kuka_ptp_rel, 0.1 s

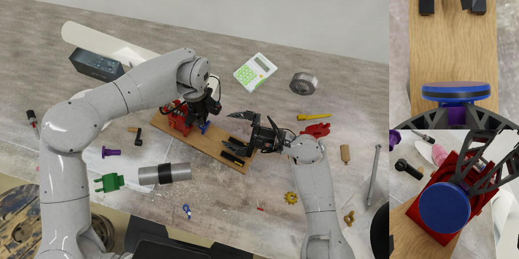R joints -54 -49 54 -76 25 -31 65, 482 -63 113, 10 98 -18, 80 2 60, 89. L joints -22 -73 29 -68 -47 22 -73, 481 31 131, -8 -20 -98, -96 29 2, 19. Camera 105 -29 965, 38 9 -92, 23 -97 0

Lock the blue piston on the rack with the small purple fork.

R: GRIP(89.8)
L: PTP_REL {A1 -0.34, A2 -0.10, A3 0.43, A4 0.02, A5 -0.50, A6 -0.23, A7 0.16}
L: GRIP(0.0)
